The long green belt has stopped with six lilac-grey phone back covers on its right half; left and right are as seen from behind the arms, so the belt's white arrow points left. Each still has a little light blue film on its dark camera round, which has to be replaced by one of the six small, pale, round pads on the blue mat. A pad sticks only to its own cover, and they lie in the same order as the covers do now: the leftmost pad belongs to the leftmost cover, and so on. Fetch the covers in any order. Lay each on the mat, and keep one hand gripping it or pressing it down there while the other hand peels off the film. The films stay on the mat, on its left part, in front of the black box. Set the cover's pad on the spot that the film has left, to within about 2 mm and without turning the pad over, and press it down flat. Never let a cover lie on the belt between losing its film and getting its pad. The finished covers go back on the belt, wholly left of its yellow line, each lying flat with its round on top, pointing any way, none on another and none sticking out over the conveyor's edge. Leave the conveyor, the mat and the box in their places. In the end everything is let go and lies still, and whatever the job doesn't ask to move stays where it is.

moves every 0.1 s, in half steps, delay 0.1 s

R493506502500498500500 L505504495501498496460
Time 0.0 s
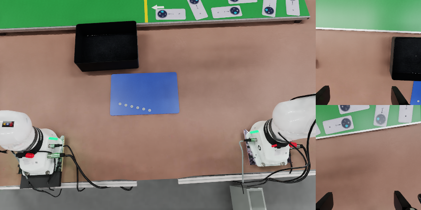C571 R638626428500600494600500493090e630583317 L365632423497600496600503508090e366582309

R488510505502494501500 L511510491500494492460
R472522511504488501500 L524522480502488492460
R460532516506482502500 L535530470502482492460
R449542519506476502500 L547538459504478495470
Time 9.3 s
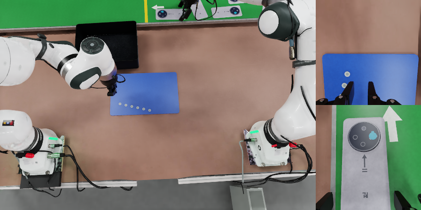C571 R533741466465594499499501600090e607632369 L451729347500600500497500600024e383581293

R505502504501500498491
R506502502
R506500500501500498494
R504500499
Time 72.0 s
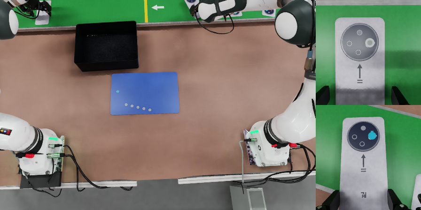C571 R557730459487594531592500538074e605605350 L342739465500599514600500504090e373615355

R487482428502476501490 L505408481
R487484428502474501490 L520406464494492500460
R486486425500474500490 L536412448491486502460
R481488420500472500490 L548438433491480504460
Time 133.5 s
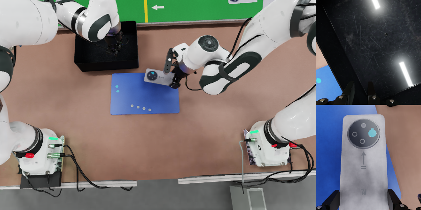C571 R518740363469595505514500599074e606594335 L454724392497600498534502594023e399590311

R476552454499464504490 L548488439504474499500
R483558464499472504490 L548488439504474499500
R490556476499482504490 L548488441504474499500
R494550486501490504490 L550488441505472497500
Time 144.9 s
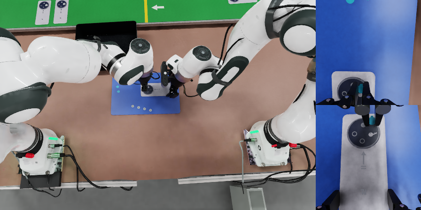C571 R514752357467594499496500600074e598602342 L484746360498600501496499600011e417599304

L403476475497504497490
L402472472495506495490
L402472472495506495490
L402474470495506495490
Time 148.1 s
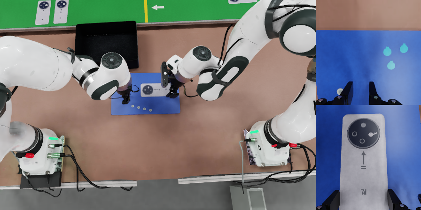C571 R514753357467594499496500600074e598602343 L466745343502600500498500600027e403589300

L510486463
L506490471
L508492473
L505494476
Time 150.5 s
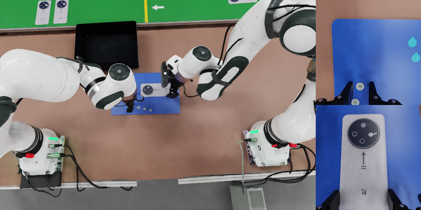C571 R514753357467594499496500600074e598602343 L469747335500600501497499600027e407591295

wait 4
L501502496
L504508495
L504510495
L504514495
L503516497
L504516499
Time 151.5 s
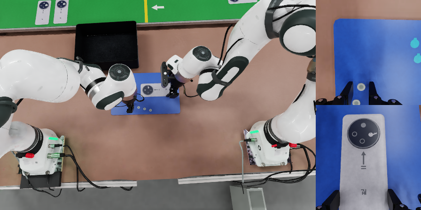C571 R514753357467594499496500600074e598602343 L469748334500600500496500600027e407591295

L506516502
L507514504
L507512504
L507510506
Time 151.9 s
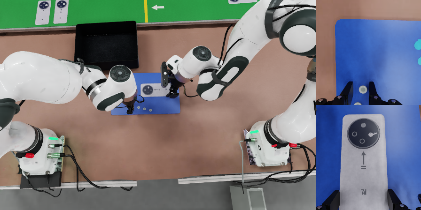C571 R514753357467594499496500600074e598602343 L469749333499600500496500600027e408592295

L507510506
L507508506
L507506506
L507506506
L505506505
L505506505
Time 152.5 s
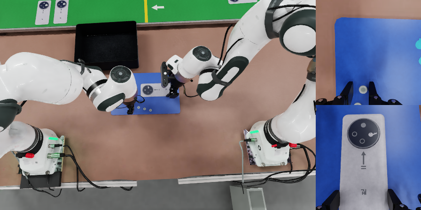C571 R514753357467594499496500600074e598602343 L469750333499600500496500600027e409592295

L503504505
L501502504
hold
hold
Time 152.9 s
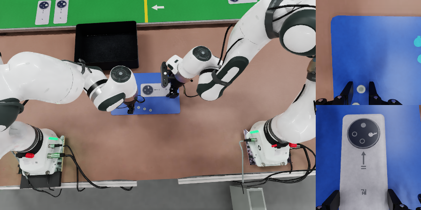C571 R514753357467594499496500600074e598602343 L470751334500600500497500600027e410592296

hold
hold
L499500498500500500478
L499500498500500500478
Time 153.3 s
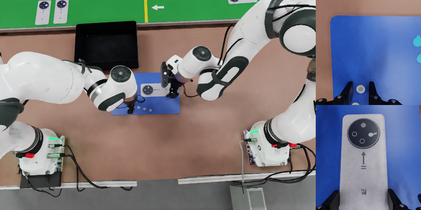C571 R514753357467594499496500600074e598602343 L470751334500600500497500600026e410592296

L499500498500500500479
L496502499500500500493
L496500499500500500493
L496500499500500500493
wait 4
L498496499
L498492499
L501476502
L502462507
L516458523
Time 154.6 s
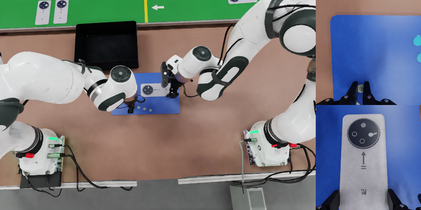C571 R514753357467594499496500600074e598602343 L470750334500600500497500600012e410592296

L530454535
L539456546
L545462554
L545468562
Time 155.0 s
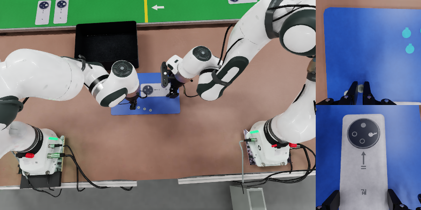C571 R514753357467594499496500600074e598602343 L474747338502600500496500600012e409592296

L545476569498504506490
L544484573500504506490
L546490573500504506490
L547492569502502507490
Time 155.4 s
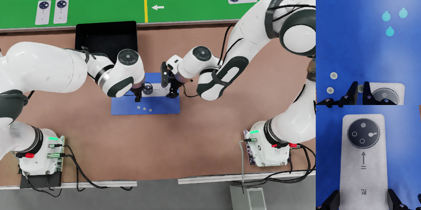C571 R514753357467594499496500600074e598602343 L481743348503600499497501600012e411594299

L545494562500502506490
L538494550500502506490
L532500542
L526504534
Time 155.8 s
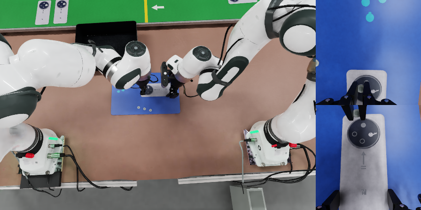C571 R514753357467594499496500600074e598602343 L486743355502600500497500600012e415597301

L523506529
L519506522
L514506516
L511508512
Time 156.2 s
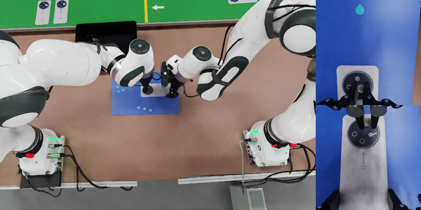C571 R514753357467594499496500600074e598602343 L488745358501600501497499600012e418599302

L510510507
L510506507
L510504507
L512504508
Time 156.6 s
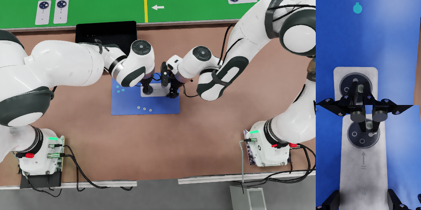C571 R514753357467594499496500600074e598602343 L487747358500600500498500600012e419601303

L512500508
L512498508
L512494508
L512494508
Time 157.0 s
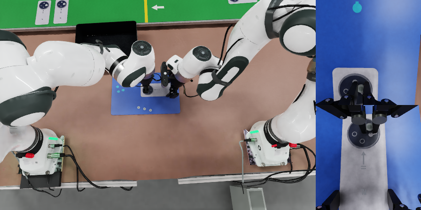C571 R514753357467594499496500600074e598602343 L488748358500600500498500600012e420602303

L509494507
L503496503
hold
hold
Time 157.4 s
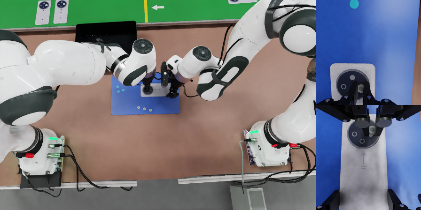C571 R514753357467594499496500600074e598602343 L489747359500600500498500600012e420602303

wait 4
L500504500
L502506501
L502508501
L501508502
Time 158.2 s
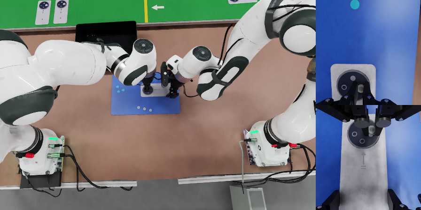C571 R514753357467594499496500600074e598602343 L489748359499600499498501600012e421602303

L501508502
L503506503
L503506503
L501506502
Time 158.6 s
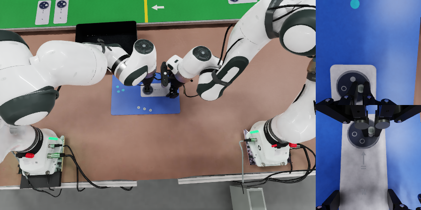C571 R514753357467594499496500600074e598602343 L489749359499600499498501600012e421603304

L501506502
L501506502
L501508502
L501508502
L501506502
L500506500
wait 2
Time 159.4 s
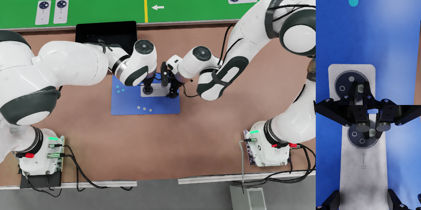C571 R514753357467594499496500600074e598602343 L489749359499600499498501600012e422603304

hold
L498500499501500498516
L498500499501500498516
L498500499501500498516
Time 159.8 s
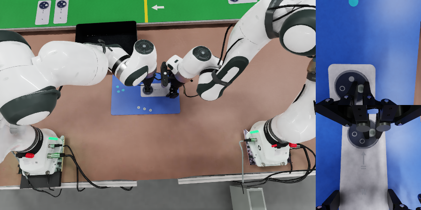C571 R514753357467594499496500600074e598602343 L489749359500600499498501600017e422603304

L497500503502500501505
R497500495 L496496507
R497500495 L496494507
R497500495 L496490507
R497500495 L496484507
R497500495 L496480507
R497500495 L496476507
R497500495 L496476507
R497500495 L496476507
R499500496 L496476505
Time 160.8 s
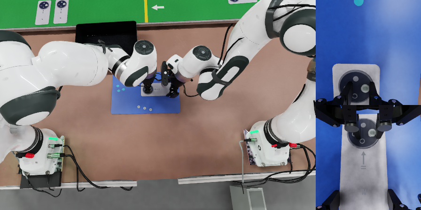C571 R514753357467594498496500600074e598602343 L490749359500600499497501600027e422603304

L497478503
R506500508 L498478499
R507500510 L499480496
R507500510 L495484495
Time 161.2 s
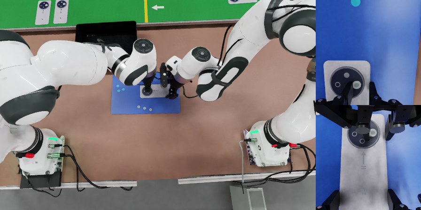C571 R514753356467594498495501600074e598602343 L490748360501600500497500600027e421603304

R506500510 L491492493
R506500510 L490498493
R506500510 L491502495
R506500508 L493504496
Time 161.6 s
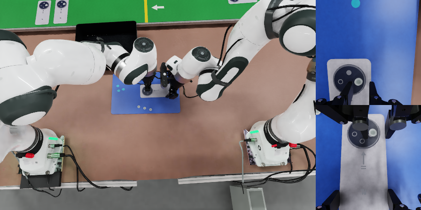C571 R514753356467594498496500600074e598602343 L490746360500600500498500600027e420602303

R505500505 L497504497
R503500503
hold
hold
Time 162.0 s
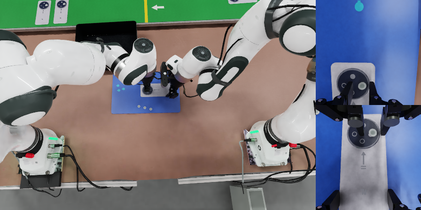C571 R514753357467594498496500600074e598602343 L489747359499600500498500600027e420602303

hold
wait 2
L501500502501500498473
L499500502501500498473
L499502502501500498474
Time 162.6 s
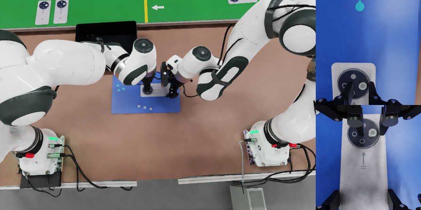C571 R514753357467594499496500600074e598602343 L489747359499600500497500600017e420602303

L499506502501500498492
L499510502
L501512502
L501514502
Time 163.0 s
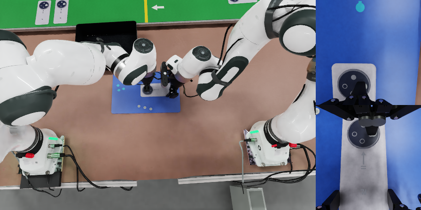C571 R514753357467594499496500600074e598602343 L489747359499600500497500600001e420602303

L503516503
L503518503
L506520502
L506520502
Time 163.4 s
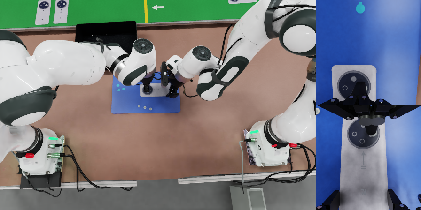C571 R514753357467594499496500600074e598602343 L488747359499600500497500600001e420602303

L505520504
L505520504
L505520505
L507520506
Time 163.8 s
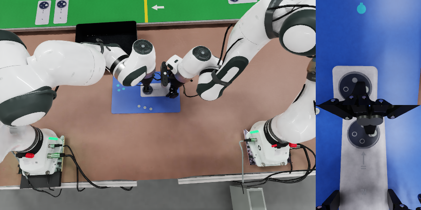C571 R514753357467594499496500600074e598602343 L488748358499600500498500600001e420602303

L507518506
L507518506
L507518506
L507512506
L507502506
L507490504
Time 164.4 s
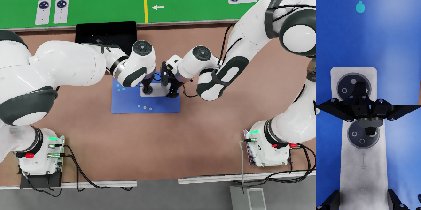C571 R514753357467594499496500600074e598602343 L488749359499600500498500600001e421602303

L509482505
L507478504498500499530
L507472504498500499530
L505472504498500499540
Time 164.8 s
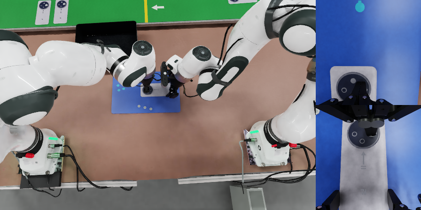C571 R514753357467594499496500600074e598602343 L488749359500600501498499600009e421602303

L504472501498500499540
L500474500498500501540
L499476498498500501540
L499478498498500501535
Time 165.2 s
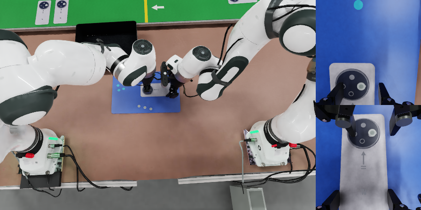C571 R514753357467594499496500600074e598602343 L489748360501600501497499600062e420602303

L497480497498500501521
L497480497498500501508
L497482497
L499486498
